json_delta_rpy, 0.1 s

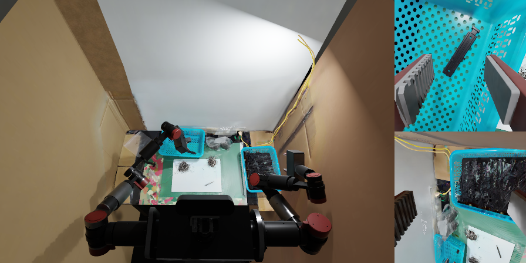R 339 -399 324, 55 -2 -84, -84 -2 -55, 70. L 541 104 92, 7 -31 -95, -97 -24 0, 39. Camera -96 9 1381, 50 2 -87, 1 -100 -2

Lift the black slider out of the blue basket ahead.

{"left": {"position": {"x": 0.3, "y": 0.0, "z": -0.8}, "rotation": {"roll": -0.2, "pitch": 0.0, "yaw": 0.2}, "grip": 0.52}}
